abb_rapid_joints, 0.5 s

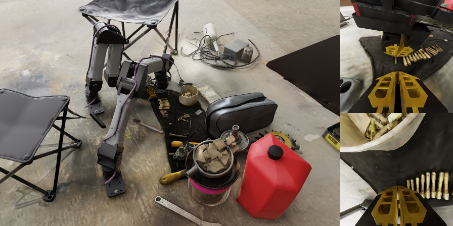R joints 47 137 113 -54 3 78, 353 137 17, 17 12 -98, -51 -84 -19, 2. L joints 6 110 6 74 35 18, 300 169 11, 77 -49 -40, -53 -84 0, 6. Camera 2 -897 967, 24 67 -70, 94 -34 0
T_ROB_R: MoveAbsJ [46.8,137.2,112.5,-53.7,2.6,78.1], vmax, fine, tool0;
T_ROB_R: g_MoveTo 2.4;
T_ROB_L: MoveAbsJ [6.4,110.2,5.9,74.4,35.1,18.1], vmax, fine, tool0;
T_ROB_L: g_MoveTo 6.2;

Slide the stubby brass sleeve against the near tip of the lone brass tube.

T_ROB_R: MoveAbsJ [47.3,137.9,112.3,-51.8,3.8,78.0], vmax, fine, tool0;
T_ROB_R: g_MoveTo 0.0;
T_ROB_L: MoveAbsJ [6.6,110.2,5.9,73.9,34.9,18.0], vmax, fine, tool0;
T_ROB_L: g_MoveTo 0.0;
